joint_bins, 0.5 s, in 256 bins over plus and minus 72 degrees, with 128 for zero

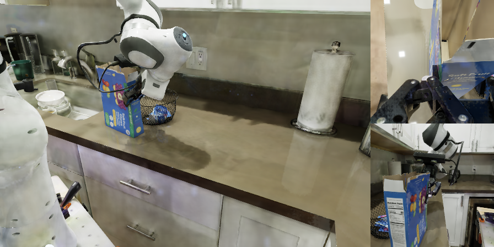R joints 2 -9 8 -147 64 124 46, 405 224 138, -4 73 -68, 99 13 8, 48. Camera -29 -479 452, 63 63 -45, 71 -70 1

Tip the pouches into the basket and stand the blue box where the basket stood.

128 128 128 128 129 128 128 215
